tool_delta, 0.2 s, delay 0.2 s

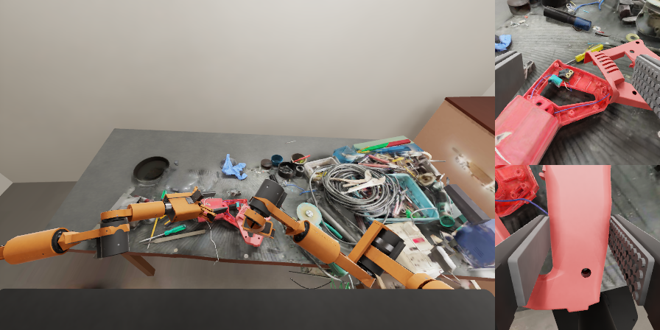R 44 712 335, 9 94 34, 96 2 -29, 41. L -97 611 399, 67 56 48, 58 0 -81, 71. Base. Camera 800, 0 73 69, 100 0 0

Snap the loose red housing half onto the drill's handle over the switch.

R518488505505500488481 L500500500500500500501 B500500500
